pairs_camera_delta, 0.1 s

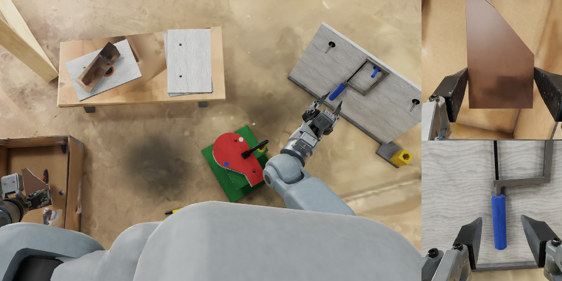R 363 -122 1104, 59 -70 41, 79 61 -11, 42. L -480 150 1039, -8 -9 99, 96 -27 5, 65. Camera 1190, 0 -20 -98

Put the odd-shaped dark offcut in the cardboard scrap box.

R: position x=+0 y=+0 z=+0 rotation rx=-0.1 ry=+0.0 rz=+0.0 grip=+1 | L: position x=-29 y=-7 z=+54 rotation rx=+0.5 ry=-0.9 rz=-1.9 grip=-40
